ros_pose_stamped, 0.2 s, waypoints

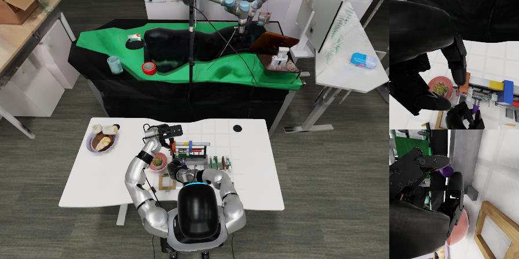R 344 46 70, 69 -49 -53, 11 80 -59, 16, tips -8 76 126, 1 101 124, -44 50 62. L 371 96 276, -38 -34 -86, -90 35 26, 29, tips -15 -68 126, -14 -107 125, -52 -47 58. Camera -146 11 1138, 57 -3 -82, -7 -100 -1
right_pose: {position: {x: 0.3437, y: 0.0461, z: 0.0698}, orientation: {x: -0.070, y: 0.872, z: -0.311, w: 0.371}}
right_gripper: {position: 0.0158}
right_thumb: {thumb_x: -0.0081, thumb_y: 0.0758, thumb_z: 0.1260}
right_index: {index_x: 0.0014, index_y: 0.1010, index_z: 0.1242}
right_middle: {middle_x: -0.0437, middle_y: 0.0504, middle_z: 0.0620}
left_pose: {position: {x: 0.3709, y: 0.0962, z: 0.2759}, orientation: {x: 0.571, y: -0.777, z: 0.024, w: 0.264}}
left_gripper: {position: 0.0289}
left_thumb: {thumb_x: -0.0149, thumb_y: -0.0681, thumb_z: 0.1261}
left_index: {index_x: -0.0142, index_y: -0.1068, index_z: 0.1250}
left_middle: {middle_x: -0.0516, middle_y: -0.0473, middle_z: 0.0584}

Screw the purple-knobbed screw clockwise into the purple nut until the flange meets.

right_pose: {position: {x: 0.3435, y: 0.0471, z: 0.0705}, orientation: {x: -0.063, y: 0.878, z: -0.288, w: 0.378}}
right_gripper: {position: 0.0000}
right_thumb: {thumb_x: -0.0081, thumb_y: 0.0760, thumb_z: 0.1260}
right_index: {index_x: 0.0013, index_y: 0.1013, index_z: 0.1243}
left_pose: {position: {x: 0.3703, y: 0.0964, z: 0.2765}, orientation: {x: 0.570, y: -0.777, z: 0.020, w: 0.265}}
left_gripper: {position: 0.0341}
left_thumb: {thumb_x: -0.0148, thumb_y: -0.0687, thumb_z: 0.1260}
